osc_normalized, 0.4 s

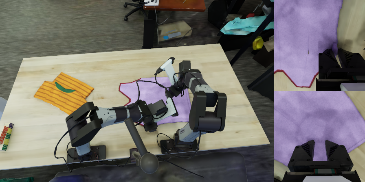R 302 -261 30, 20 16 -97, 67 -74 2, 31. L 122 -115 22, 4 -23 -97, -99 -13 -1, 11. Camera -112 -20 851, 48 -3 -87, -8 -100 -1

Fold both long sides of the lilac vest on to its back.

[0.069, -0.156, 0.002, 0.053, -0.121, -0.399, 0.00, -0.001, 0.000, 0.009, -0.014, 0.000, -0.004, 1.00]
